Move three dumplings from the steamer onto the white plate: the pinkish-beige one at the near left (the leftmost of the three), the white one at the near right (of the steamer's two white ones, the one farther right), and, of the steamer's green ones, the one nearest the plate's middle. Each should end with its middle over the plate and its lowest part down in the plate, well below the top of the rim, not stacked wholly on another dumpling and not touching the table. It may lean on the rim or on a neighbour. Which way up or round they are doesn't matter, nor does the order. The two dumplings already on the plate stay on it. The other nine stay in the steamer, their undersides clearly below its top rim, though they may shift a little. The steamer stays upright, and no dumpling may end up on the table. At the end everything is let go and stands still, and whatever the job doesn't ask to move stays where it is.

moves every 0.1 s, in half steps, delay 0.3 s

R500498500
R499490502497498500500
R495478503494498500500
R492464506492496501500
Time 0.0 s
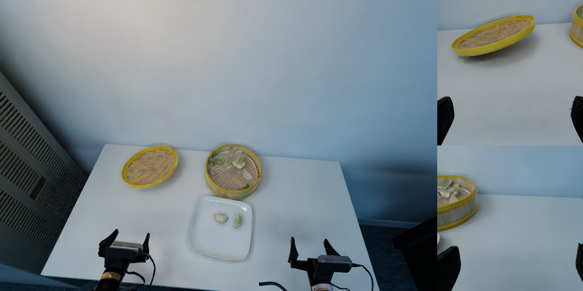C551 R581693308507524597600494495100 L435697313507534594599506491100

R490450512488494498500
R484440518484492500500
R481434526482490500500
R479428534480488502500
R475426545479486500500
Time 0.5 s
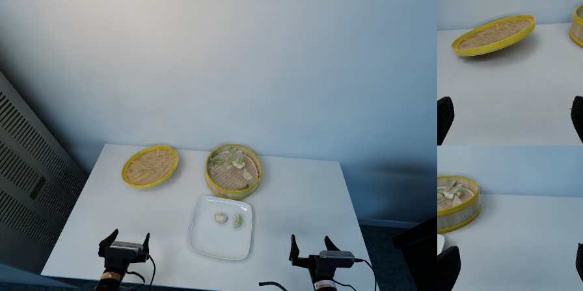C551 R580686310504529595600495497100 L435697313507534594599506491100

R471428556477486499500
R464430567474484499500
R460436579473484498500
R456444589471486497500
R451454598473486495500
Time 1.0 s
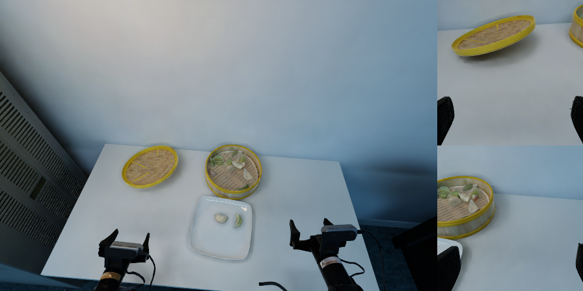C551 R574670319494543590600497508100 L435697313507534594599506491100

R446466604473486495500
R441480607473486495500
R433494606473484495500
R428506604474484494500
R424518598474484494500
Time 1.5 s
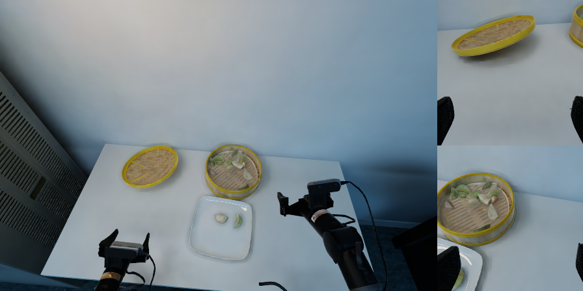C551 R564661339486560579598499519100 L435697313507534594599506491100

R424526593477486493500
R426534584478486495500
R429540574480488496500
R434542562483488496500
R442540550484490494500
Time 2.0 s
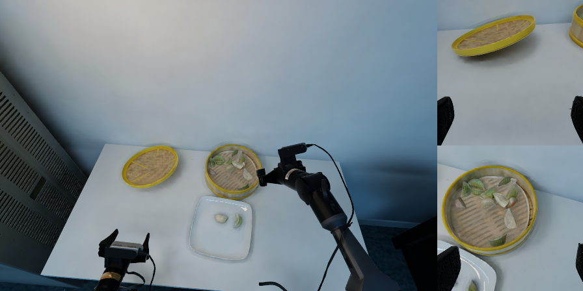C551 R548665361481574565596499529100 L435697313507534594599506491100

R451534540487490497500
R463526529490492497500
R477518517494494498500
R488508508
R495502503
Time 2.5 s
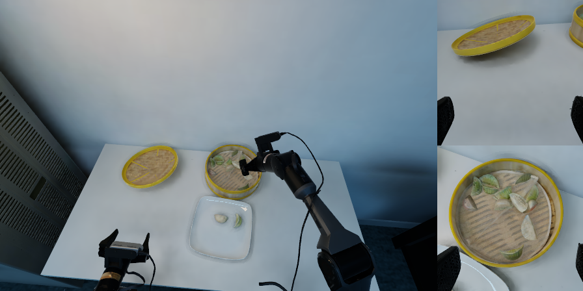C551 R537674371479581555594501535100 L435697313507534594599506491100

R496498502
hold
hold
hold
hold
hold
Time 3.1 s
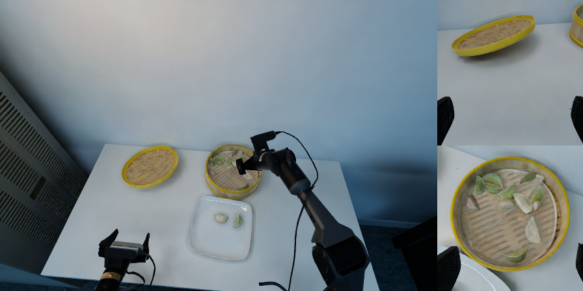C551 R536675372479582554593500536100 L435697313507534594599506491100

hold
hold
R495508503498496499500
R486514507497492497500
R469536515497482495486
R456552521495472493486
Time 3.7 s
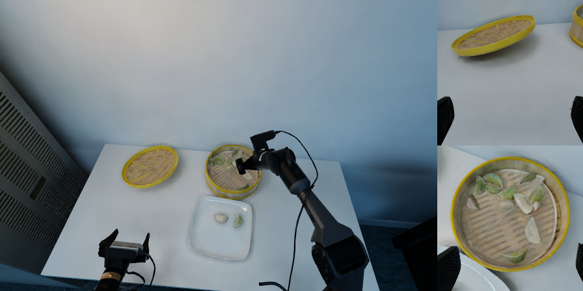C551 R535675372479582553593500537100 L435697313507534594599506491100

R465542517497476495493
R461544522498474496487
R454544526500470494487
R454542526501470496493
R451550527498468496487
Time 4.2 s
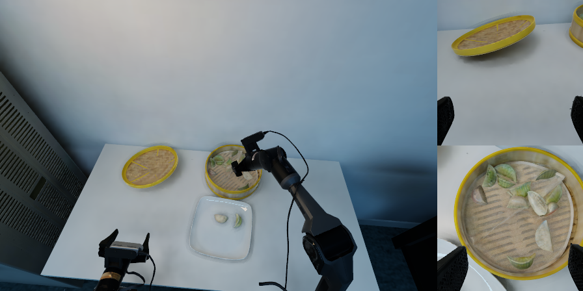C551 R529684375475585546586498550081 L435697313507534594599506491100

R448554527500466497488
R452548525500468497494
R453550521500468497487
R458544519498472499487
R462540517498474499494
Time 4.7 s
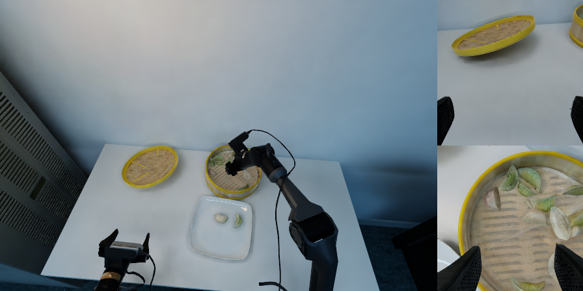C551 R519695381468587538573497569063 L435697313507534594599506491100

R468534513498478499500
R474526509498482499491
R478520507500486500491
R482516506500488500495
R486512504500490500500
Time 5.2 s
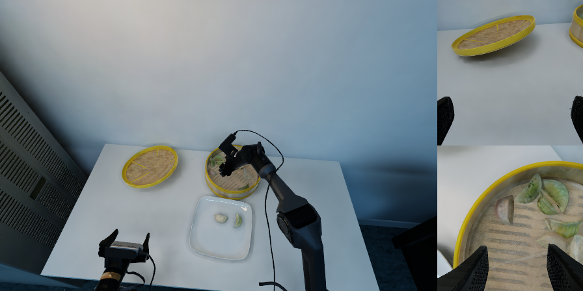C551 R512704385463588531560497580047 L435697313507534594599506491100

R486512504500490500500
R487510502500492500500
R487510502500492500500
R490508502499494502500
R492504501
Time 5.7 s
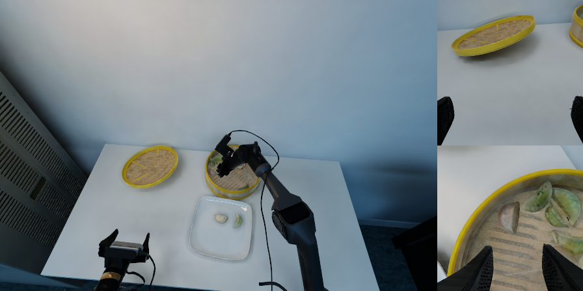C551 R509707387461588528553496584042 L435697313507534594599506491100

R496500499
hold
hold
hold
hold
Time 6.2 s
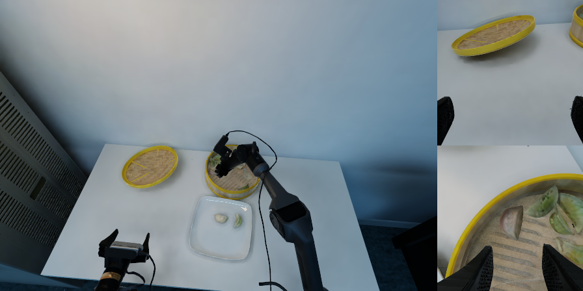C551 R507709387460588527551497586042 L435697313507534594599506491100

R496504502
R492510504
R481530510
R473548516
R469560518
R469564521
R479556519
R486546517
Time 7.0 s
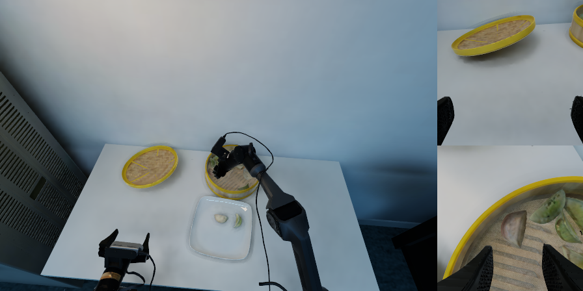C551 R504715388460588525550498587042 L435697313507534594599506491100

R493532515504504501500
R494526513
R497516510
R499508507
R499508507
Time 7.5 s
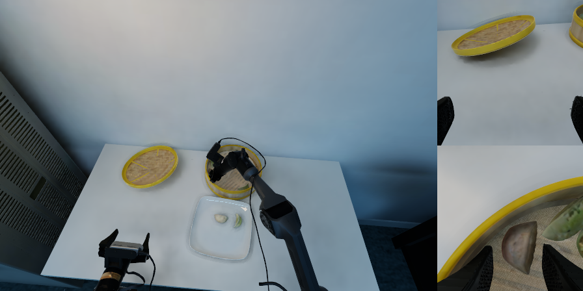C551 R500725390460588525550498587042 L435697313507534594599506491100

R499508507
R500508506502502501495
R500508506502502501495
R502508504502502501495
R502508501500502500495
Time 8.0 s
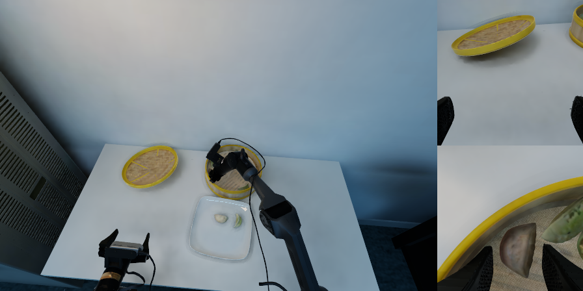C551 R500725390460588526550497587040 L435697313507534594599506491100

R502508501501500498495
R503506503501500498495
R506506502501500498495
R506506502500500497495
R507506501500500497495
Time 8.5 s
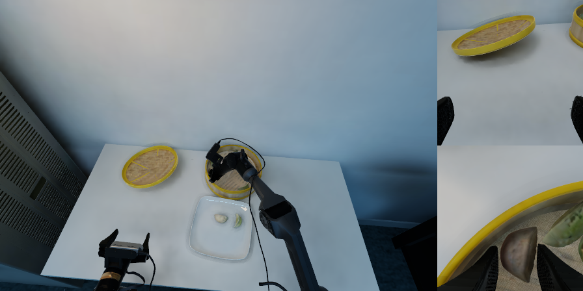C551 R499725390459587527550497586032 L435697313507534594599506491100

R506504500498500499495
R506504500498500499495
R504504501498500499495
R506498500498500499508
R507492501
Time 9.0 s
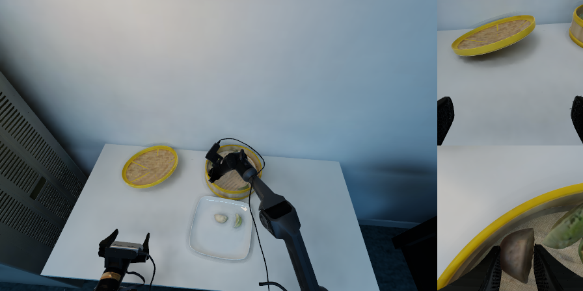C551 R499725390459587527551497586028 L435697313507534594599506491100

R510474501
R510456501500500500500
R511432496502502501500
R505408494505502504500
R498394490508500506500
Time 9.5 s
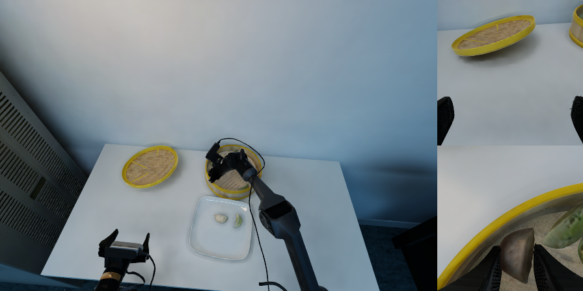C551 R500725390460588526550497586028 L435697313507534594599506491100

R492392488508500506500
R492418491506500505500
R494444492505500504500
R492460494
R491464492
